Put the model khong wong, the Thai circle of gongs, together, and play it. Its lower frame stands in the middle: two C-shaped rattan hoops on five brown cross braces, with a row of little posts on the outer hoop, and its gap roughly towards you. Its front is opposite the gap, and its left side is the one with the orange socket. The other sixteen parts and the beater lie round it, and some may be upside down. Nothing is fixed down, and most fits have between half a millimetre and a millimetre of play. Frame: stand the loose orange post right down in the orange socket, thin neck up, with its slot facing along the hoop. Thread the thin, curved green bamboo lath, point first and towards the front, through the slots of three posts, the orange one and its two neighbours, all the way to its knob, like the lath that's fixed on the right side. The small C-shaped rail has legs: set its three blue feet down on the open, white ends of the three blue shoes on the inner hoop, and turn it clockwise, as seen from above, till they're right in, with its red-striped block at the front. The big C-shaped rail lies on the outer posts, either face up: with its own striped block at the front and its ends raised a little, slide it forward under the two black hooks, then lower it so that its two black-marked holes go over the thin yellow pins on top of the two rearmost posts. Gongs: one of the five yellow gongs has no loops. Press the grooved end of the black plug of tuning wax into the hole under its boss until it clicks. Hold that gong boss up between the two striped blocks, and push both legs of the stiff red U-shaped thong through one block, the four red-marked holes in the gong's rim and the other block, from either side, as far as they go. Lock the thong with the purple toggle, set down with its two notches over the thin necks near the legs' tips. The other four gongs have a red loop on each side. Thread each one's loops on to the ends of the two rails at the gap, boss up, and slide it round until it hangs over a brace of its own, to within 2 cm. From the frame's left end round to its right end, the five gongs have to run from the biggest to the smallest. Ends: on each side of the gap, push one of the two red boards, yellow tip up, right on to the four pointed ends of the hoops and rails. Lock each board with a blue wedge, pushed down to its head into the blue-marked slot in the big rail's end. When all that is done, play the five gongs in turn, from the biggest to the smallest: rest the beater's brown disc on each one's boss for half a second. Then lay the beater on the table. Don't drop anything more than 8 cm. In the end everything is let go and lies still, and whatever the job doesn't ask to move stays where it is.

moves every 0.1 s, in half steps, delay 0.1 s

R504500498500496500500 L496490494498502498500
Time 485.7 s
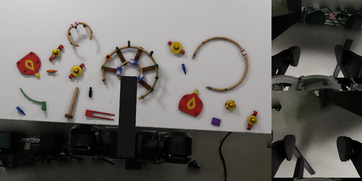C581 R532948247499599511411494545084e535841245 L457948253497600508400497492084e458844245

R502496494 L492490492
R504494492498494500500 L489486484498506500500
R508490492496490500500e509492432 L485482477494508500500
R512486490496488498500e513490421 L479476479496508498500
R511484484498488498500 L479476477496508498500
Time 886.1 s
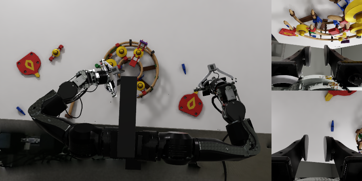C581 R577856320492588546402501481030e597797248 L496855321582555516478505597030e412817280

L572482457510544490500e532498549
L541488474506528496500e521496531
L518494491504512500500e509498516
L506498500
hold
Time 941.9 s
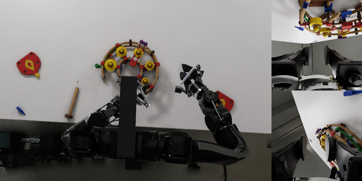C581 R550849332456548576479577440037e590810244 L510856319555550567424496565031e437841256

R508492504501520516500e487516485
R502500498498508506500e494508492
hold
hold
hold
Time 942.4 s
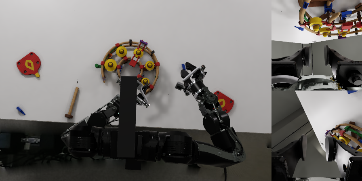C581 R551847333460545580469575442037e588812241 L510856319555550567424496565031e437841256

hold
hold
R504502502500506506500e496506494
R520502507501524518500e483520485
R546510508497548532500e465536469
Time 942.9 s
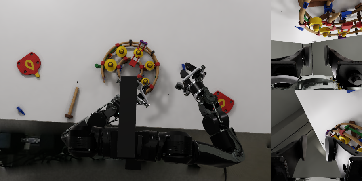C581 R552847333463542582461574445037e585815239 L510856319555550567424496565031e437841256

R576528495492572546500e446548454
R603554470486590559500e429554437
R619586429479602565500e415550424
R625614383469610567500e404542416
R609630339463610570500e398528414
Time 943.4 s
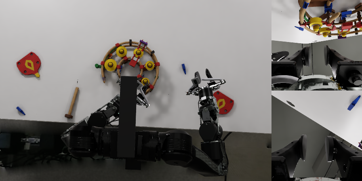C581 R580862320515550585404529500037e569824225 L510856319555550567424496565031e437841256

R582628312463604566500e400516418
R552612310466590555500e409504428
R525586337474570543500e428496445
R509552392483546527500e453496466
R502524450490520510500e479498485
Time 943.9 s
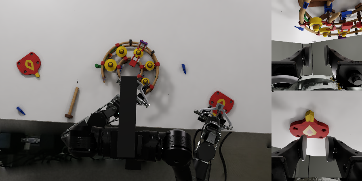C581 R590882287534575556415500552037e553827213 L510856319555550567424496565031e437841256

R501508486496506502500
hold
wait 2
R502506500
R502510500
R502512502
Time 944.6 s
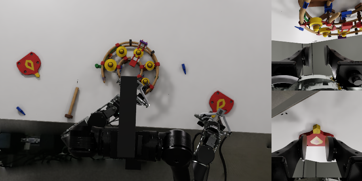C581 R590884284535577554416500555037e551827211 L510856319555550567424496565031e437841256

R500512502
R498512502
R498510502
R498508502
R498508504
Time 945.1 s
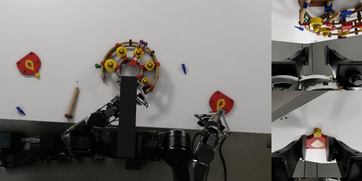C581 R591886285535577554417499555037e551827212 L510856319555550567424496565031e437841256

R498508502
R498508502
R498506502
R498506502
R500506502
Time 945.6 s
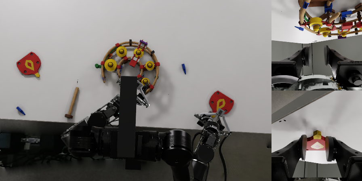C581 R591887285535577554417499555037e551828212 L510856319555550567424496565031e437841256

R500508502
R498508502
R498506504
R498506502
R498506502
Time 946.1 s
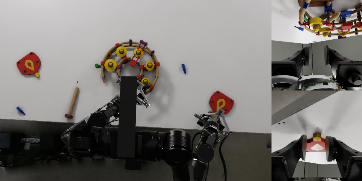C581 R591889285535577554417499555037e551828213 L510856319555550567424496565031e437841256

R498506502
R498506502
hold
hold
R498500500502498500463
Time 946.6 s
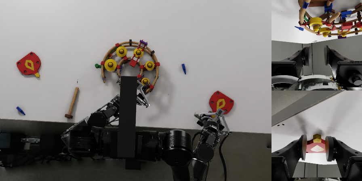C581 R591889285535577554417499556037e551828213 L510856319555550567424496565031e437841256

R498500500502498500463
R500502498500500500477
R500502500500500500485
R500502498500500500485
R500500498500500500485
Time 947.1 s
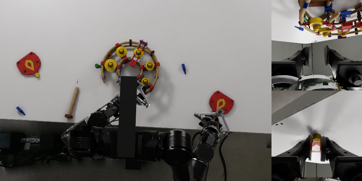C581 R591889286535576555416499555016e551828213 L510856319555550567424496565031e437841256

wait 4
R498488498
R498476496
R498468496
R502464498
R502464498
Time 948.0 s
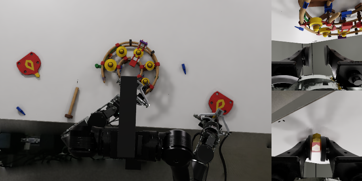C581 R589886284534577554416499554016e551827211 L510856319555550567424496565031e437841256

R502468498
R502468498
R502466498
R504462498
R504460498
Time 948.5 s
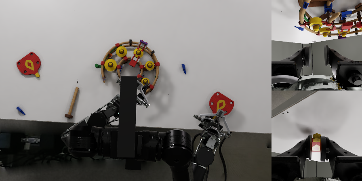C581 R589879283534577554416498555016e550825209 L510856319555550567424496565031e437841256

R504460498
R504468500
R504480502
R502490502
R502492504
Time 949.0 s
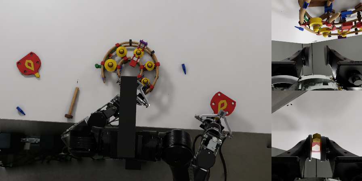C581 R589875282534577554416499555016e551823207 L510856319555550567424496565031e437841256

R502492504
R502492504
R504492504
R504494502
R502496502
hold
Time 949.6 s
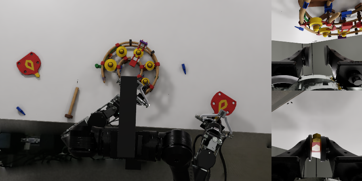C581 R589874283534577554416499555016e551823207 L510856319555550567424496565031e437841256

hold
R504506502500506500490e498504504
R512522501502522502490e498510510
R522544499502538502490e497516520
R522558493500544502490e495522526
R518554491498540502490e495522526
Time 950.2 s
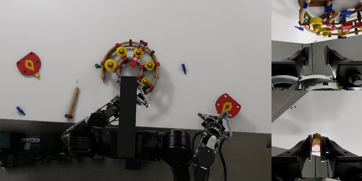C581 R594879281547576546431499572016e551825209 L510856319555550567424496565031e437841256

R508540494498526502490e495516520
R500520502500510502490e497510512
R496508504
R496504502
R496504500
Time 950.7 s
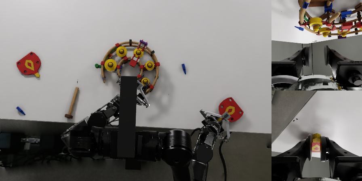C581 R596884280551576540439499580016e551827212 L510856319555550567424496565031e437841256

R496504500
R496504500
hold
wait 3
R500504500
R500508502
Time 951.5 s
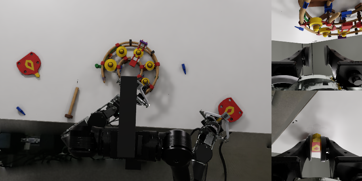C581 R595884280551576540440499580016e551827212 L510856319555550567424496565031e437841256

R500510502
R500508502
R500506502
R500506500
R498506500
